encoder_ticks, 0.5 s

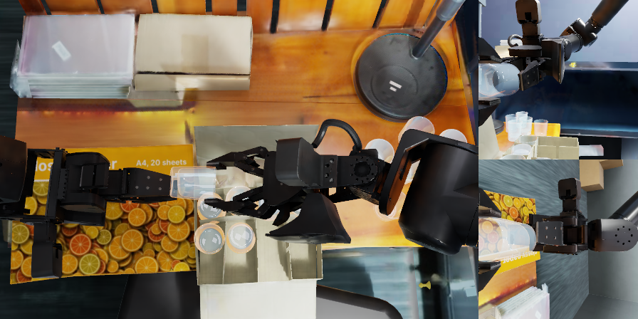R joints -44 -42 91 -105 -41 1 20, 302 84 211, -3 93 -38, 100 3 0, 43. L joints -32 64 -77 -87 -71 -42 55, 291 152 210, 4 -100 0, 0 0 -100, 38. Camera 156 39 990, 23 2 -97, 9 -100 0
1543,1568,3079,852,1580,2054,2272,43,1678,2772,1169,1061,1245,1568,2679,38

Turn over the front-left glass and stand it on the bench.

1543,1570,3081,852,1582,2053,2278,31,1680,2771,1170,1062,1243,1570,2683,49
